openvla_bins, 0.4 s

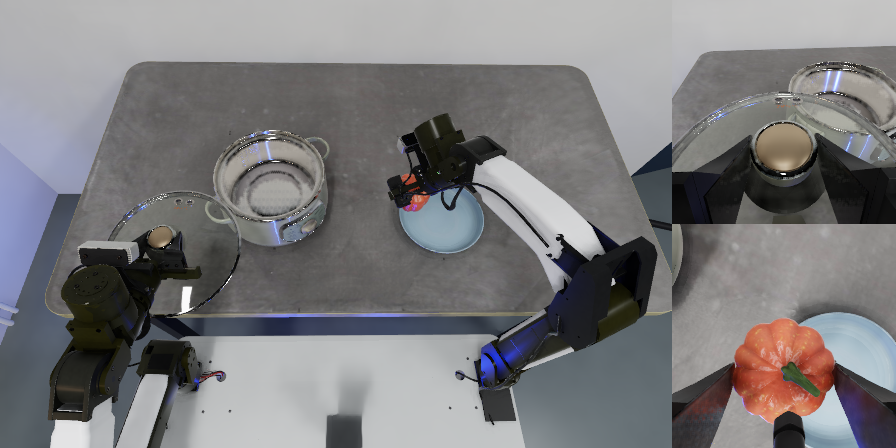R 164 -72 815, -17 11 98, 92 -34 20, 73. L -283 23 642, 2 -64 77, 100 3 0, 45. Camera 826, 1 -47 -88

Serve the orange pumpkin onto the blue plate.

194 150 152 128 140 149 96 128 128 128 128 128 128 0
